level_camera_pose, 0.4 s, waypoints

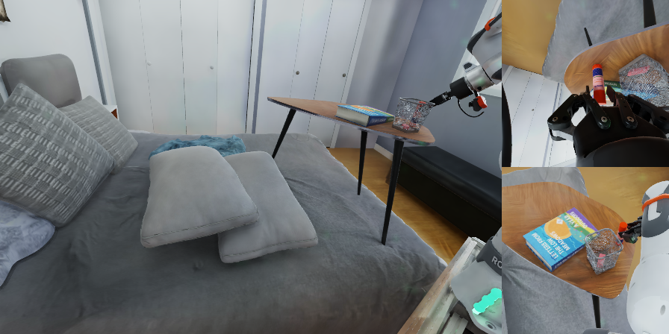R 760 192 1044, -48 72 51, -73 0 -69, 44. Camera 271, 3 45 89, 100 -8 0
R690548511452572551427500431044

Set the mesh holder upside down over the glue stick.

R690547511452571551427500431048
